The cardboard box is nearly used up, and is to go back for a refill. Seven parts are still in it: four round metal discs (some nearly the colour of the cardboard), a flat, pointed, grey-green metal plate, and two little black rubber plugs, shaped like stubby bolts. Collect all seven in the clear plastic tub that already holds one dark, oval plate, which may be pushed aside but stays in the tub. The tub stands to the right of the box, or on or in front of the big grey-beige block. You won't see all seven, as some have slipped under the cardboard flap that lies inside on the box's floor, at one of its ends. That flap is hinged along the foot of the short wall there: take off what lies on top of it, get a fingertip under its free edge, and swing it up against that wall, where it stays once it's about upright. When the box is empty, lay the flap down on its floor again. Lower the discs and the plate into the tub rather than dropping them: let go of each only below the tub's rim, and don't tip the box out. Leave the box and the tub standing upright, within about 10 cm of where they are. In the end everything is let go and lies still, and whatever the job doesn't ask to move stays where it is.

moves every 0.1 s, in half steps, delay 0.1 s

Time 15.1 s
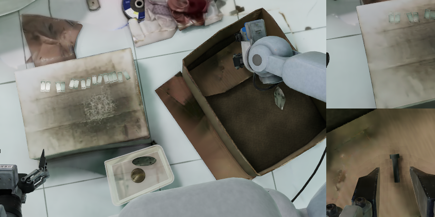C580 R556850345493597524598502522027e619722285 L418795279500556583600500500101e434710137

R504518499
R502508502e494494511
Re496492510
hold
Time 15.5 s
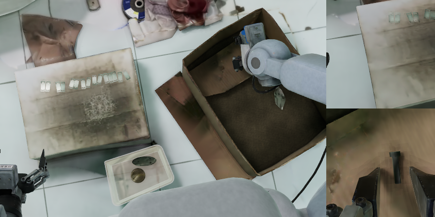C580 R556853345493597524598502521027e617723285 L418795279500556583600500500101e434710137

hold
hold
R502500500500500500474
R502500500500500500474
